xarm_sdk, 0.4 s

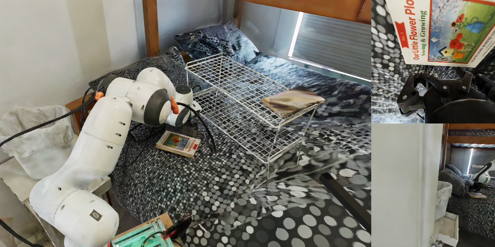R 552 482 13, 12 24 -96, -73 68 8, 88. Camera 67 -483 923, 36 70 -61, 89 -46 0
arm.set_servo_cartesian([552.3, 481.9, 12.9, 175.5, 14.7, -133.9])
arm.set_gripper_position(850)

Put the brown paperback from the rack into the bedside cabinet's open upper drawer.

arm.set_servo_cartesian([518.5, 457.3, 13.7, 176.2, 12.0, -126.3])
